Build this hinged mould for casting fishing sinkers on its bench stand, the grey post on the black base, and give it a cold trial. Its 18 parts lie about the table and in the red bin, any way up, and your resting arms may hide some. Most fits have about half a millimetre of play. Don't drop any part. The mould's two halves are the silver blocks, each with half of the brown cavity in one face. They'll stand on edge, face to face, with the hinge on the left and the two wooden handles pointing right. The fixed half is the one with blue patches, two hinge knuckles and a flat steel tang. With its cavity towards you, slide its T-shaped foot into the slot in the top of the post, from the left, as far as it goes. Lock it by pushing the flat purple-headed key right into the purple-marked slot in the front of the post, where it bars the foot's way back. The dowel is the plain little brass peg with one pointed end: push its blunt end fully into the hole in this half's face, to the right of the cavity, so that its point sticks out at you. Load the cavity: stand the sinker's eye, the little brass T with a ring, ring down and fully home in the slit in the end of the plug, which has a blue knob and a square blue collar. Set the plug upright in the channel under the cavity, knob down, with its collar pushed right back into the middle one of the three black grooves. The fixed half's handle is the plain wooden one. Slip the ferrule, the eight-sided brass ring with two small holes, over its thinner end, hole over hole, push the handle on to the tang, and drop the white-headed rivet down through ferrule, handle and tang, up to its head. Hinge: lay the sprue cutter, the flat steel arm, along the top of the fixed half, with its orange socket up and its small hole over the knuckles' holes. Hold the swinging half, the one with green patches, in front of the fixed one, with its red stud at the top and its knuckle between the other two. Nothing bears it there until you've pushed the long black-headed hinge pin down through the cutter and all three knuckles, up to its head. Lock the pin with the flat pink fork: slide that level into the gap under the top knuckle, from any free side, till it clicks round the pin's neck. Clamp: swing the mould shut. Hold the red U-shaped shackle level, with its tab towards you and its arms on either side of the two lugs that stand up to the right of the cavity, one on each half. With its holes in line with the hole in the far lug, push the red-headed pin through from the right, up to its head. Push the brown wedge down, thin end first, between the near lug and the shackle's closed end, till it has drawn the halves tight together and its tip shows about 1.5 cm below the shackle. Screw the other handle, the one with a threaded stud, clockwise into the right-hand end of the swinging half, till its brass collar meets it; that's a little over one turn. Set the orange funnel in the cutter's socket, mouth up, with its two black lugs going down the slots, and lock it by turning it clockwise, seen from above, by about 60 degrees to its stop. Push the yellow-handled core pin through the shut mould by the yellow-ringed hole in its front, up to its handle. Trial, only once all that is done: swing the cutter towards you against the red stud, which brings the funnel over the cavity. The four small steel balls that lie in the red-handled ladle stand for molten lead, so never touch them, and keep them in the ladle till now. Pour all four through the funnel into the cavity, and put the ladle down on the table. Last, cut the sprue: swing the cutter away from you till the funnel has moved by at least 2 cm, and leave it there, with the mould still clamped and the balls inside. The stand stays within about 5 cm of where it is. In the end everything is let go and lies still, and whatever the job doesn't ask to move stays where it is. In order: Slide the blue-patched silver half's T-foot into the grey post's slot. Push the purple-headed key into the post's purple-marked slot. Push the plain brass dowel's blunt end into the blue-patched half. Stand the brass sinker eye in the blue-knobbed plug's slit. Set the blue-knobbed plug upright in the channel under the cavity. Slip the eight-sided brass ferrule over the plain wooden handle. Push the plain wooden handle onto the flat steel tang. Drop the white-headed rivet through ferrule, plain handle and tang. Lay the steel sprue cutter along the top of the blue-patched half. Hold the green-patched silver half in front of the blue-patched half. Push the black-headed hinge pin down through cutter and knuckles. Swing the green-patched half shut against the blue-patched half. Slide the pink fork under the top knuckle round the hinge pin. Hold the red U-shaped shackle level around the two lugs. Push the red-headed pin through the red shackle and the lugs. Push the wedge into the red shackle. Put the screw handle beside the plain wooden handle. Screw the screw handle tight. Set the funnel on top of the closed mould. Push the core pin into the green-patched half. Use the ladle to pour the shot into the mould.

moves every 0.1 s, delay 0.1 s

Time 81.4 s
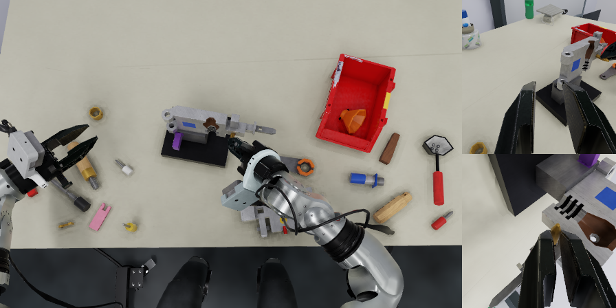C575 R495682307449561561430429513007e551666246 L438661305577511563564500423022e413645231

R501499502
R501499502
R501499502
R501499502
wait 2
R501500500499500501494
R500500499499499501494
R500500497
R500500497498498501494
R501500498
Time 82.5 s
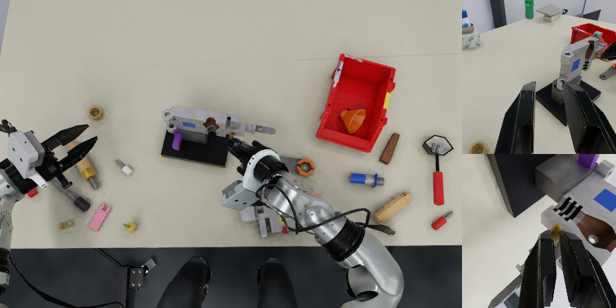C575 R494682306448561560431429512007e551665246 L438661305577511563564500423022e413645231

R502500500
R503499503
R503499504
R502499504
R502499504
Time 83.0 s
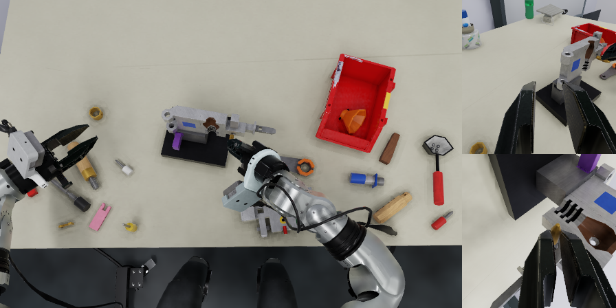C575 R494682306447562558430429512007e551665246 L438661305577511563564500423022e413645231

R502498504
R502499504
R502499504
R502498503
R502498503
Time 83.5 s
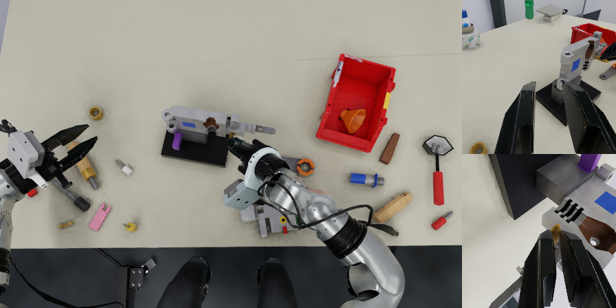C575 R494682307447562557430429511007e551665246 L438661305577511563564500423022e413645231

R502498503
R502498503
R502498503
R502498503
R502499503
R502498501
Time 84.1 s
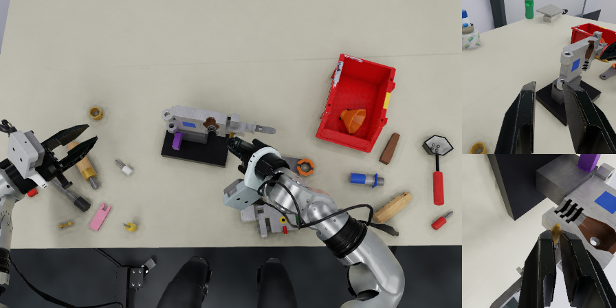C575 R494682307446562557431429512007e551664246 L438661305577511563564500423022e413645231

R502498499
R503497498
R503497497
R503498498
R501500498
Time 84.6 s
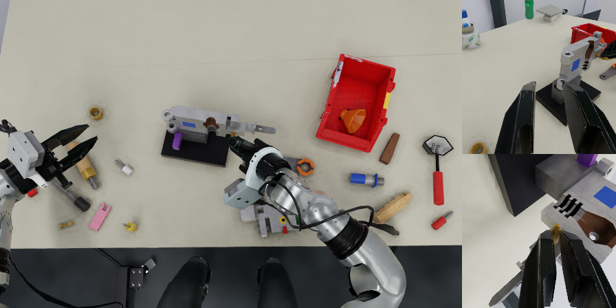C575 R495681307447561559431429513007e551664246 L438661305577511563564500423022e413645231

R501501500501500500494
R501501501
R501501501
R501501502
R501500502
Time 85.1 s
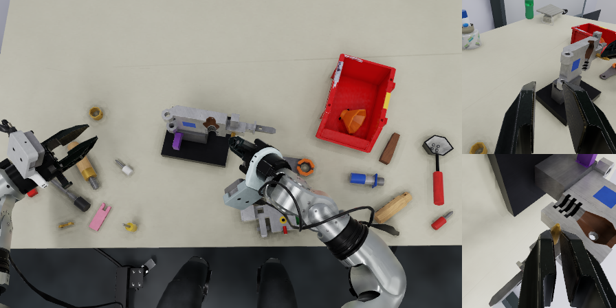C575 R495681307447561559431429512007e551664246 L438661305577511563564500423022e413645231

R501500503
R501500502
R501500502
hold
hold
